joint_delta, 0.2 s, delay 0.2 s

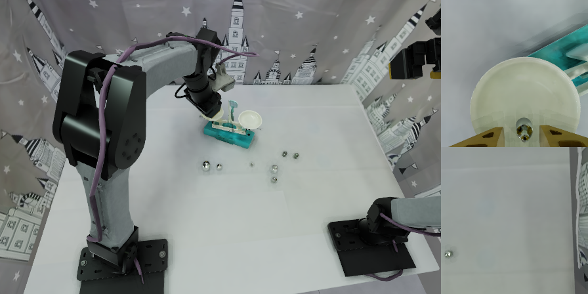R joints -14 76 96 -83 -5 -10, 272 -359 313, 46 -2 -89, -3 -100 0, 94. L joints -29 114 91 -53 7 23, 375 84 102, 17 -22 -96, -79 -61 0, 21. Camera -73 127 626, 51 -11 -85, -11 -99 6

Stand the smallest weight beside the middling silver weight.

L498504488512501500499
